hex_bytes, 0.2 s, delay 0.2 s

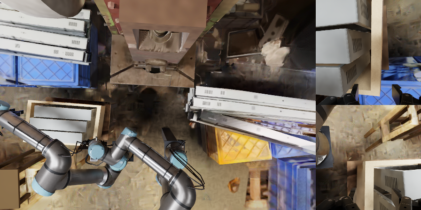R -356 1202 -292, -32 95 -6, -94 -31 13, 65. L -829 1204 -95, 25 96 13, -96 23 14, 60. Camera 1539, 5 100 -5, 100 -5 0

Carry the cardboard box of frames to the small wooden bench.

8048017FB8008008004148017FF7EF800800800509
